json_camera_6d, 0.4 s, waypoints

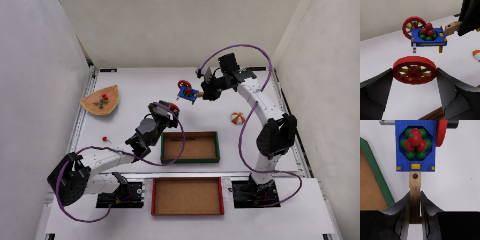R 115 -112 929, -66 13 74, 38 -79 48, 14. L -41 -51 879, 41 -79 45, 91 36 -19, 71. Camera 937, -1 -51 -86
{"right": {"position": [0.115, -0.112, 0.929], "rotation": [-0.646, -0.600, -0.472, 0.382, -0.790, 0.480], "gripper": 0.014}, "left": {"position": [-0.041, -0.051, 0.879], "rotation": [0.012, -0.490, -0.871, 0.913, 0.360, -0.190], "gripper": 0.071}}

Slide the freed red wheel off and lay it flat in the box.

{"right": {"position": [0.116, -0.112, 0.930], "rotation": [-0.651, -0.604, -0.460, 0.389, -0.785, 0.481], "gripper": 0.000}, "left": {"position": [-0.038, -0.004, 0.878], "rotation": [0.452, -0.572, -0.685, 0.749, 0.660, -0.057], "gripper": 0.060}}
